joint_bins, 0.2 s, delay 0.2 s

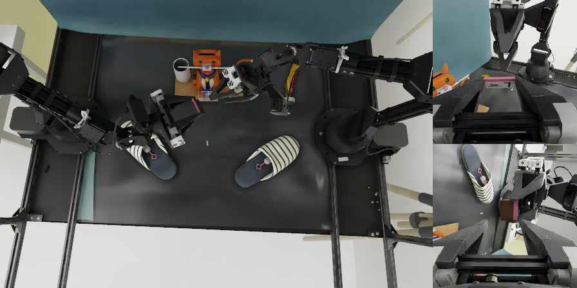R joints -17 -12 25 60 42 -166, 12 -24 279, -37 79 -50, -20 46 87, 47. L joints -23 -4 45 122 63 -141, -8 37 265, 45 -89 5, -89 -45 3, 43. Camera -269 -23 943, 23 0 -97, 4 -100 1

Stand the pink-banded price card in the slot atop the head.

122 123 133 121 131 159 190 131 130 119 112 128 140 123
